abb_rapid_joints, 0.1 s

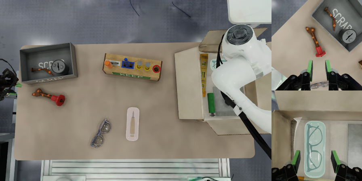R joints -28 33 42 -89 -48 105 117, 682 -444 85, 2 -43 -90, -100 -4 0, 69. L joints 31 -10 -22 -114 -5 108 -40, 524 467 246, 5 0 -100, 80 -60 5, 31. Camera 445 -2 904, 11 1 -99, 1 -100 -1
T_ROB_R: MoveAbsJ [-27.8,33.4,42.1,-89.1,-48.1,104.8,116.5], vmax, fine, tool0;
T_ROB_R: g_MoveTo 69.1;
T_ROB_L: MoveAbsJ [31.4,-10.2,-22.2,-114.0,-5.4,108.2,-39.7], vmax, fine, tool0;
T_ROB_L: g_MoveTo 30.8;

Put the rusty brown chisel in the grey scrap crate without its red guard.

T_ROB_L: MoveAbsJ [31.4,-9.7,-22.4,-117.2,-4.5,111.0,-43.4], vmax, fine, tool0;
T_ROB_L: g_MoveTo 30.4;
